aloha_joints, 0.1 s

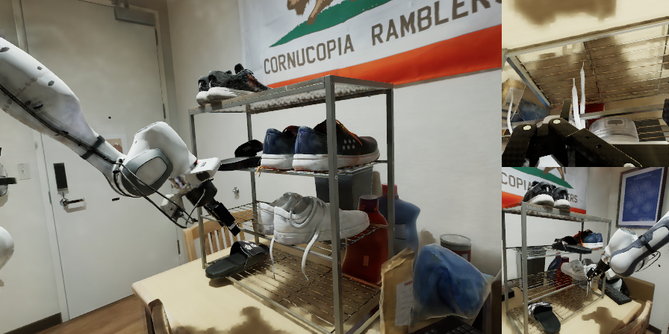R joints -38 -15 34 -149 3 169 10, 550 -54 268, 52 -15 -84, 29 96 1, 88. Camera 84 -655 524, 68 73 -12, 73 -68 -7
[-0.658, -0.261, 0.600, -2.602, 0.058, 2.947, 0.180, 1.00]

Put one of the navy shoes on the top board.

[-0.491, -0.288, 0.333, -2.524, 0.233, 2.797, -0.192, 1.00]
